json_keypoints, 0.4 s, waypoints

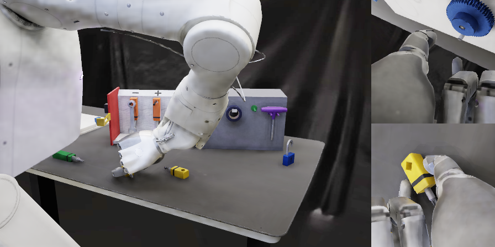R 250 -152 18, 48 69 -54, 80 -60 -6, 32, tips -45 -79 197, -41 -117 196, -23 -77 97, -3 -80 91, 15 -86 82. L 541 435 65, 31 -55 -78, 87 48 0, 41, tips -46 74 199, -44 123 199, -20 77 100, 0 78 93, 19 82 85. Camera -416 -695 397, 84 46 -29, 48 -87 0
{"right": {"points": [191.7, -234.3, 82.5, 228.7, -135.8, 19.3, 270.5, -167.4, 16.2], "thumb": [-44.8, -78.6, 197.3], "index": [-41.1, -117.1, 195.5], "middle": [-23.0, -77.4, 97.4], "ring": [-2.8, -79.7, 90.9], "little": [15.0, -86.4, 81.6]}, "left": {"points": [504.7, 500.7, 158.4, 568.2, 449.9, 65.0, 514.6, 420.2, 64.8], "thumb": [-45.7, 74.0, 199.1], "index": [-43.8, 123.0, 198.9], "middle": [-20.3, 76.6, 99.8], "ring": [0.1, 78.4, 93.4], "little": [19.3, 82.4, 85.1]}}

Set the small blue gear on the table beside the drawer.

{"right": {"points": [192.6, -228.7, 118.1, 232.5, -131.7, 55.2, 269.9, -160.5, 52.3], "thumb": [-44.3, -79.7, 196.9], "index": [-40.8, -116.3, 195.3], "middle": [-22.9, -77.3, 97.5], "little": [14.9, -86.5, 81.5]}, "left": {"points": [504.3, 502.0, 157.2, 569.3, 451.0, 64.4, 513.1, 420.1, 64.2], "thumb": [-45.6, 74.2, 199.1], "index": [-43.4, 121.9, 198.7]}}
